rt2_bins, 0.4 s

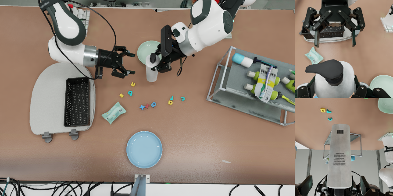R 465 -34 310, -2 93 -37, -100 -2 0, 89. L 462 50 320, -2 -67 -74, -100 1 1, 67. Camera 882 21 1035, -33 0 -95, 0 100 1

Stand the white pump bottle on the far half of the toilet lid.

0 127 135 126 129 128 125 0 128 128 127 128 128 128 180
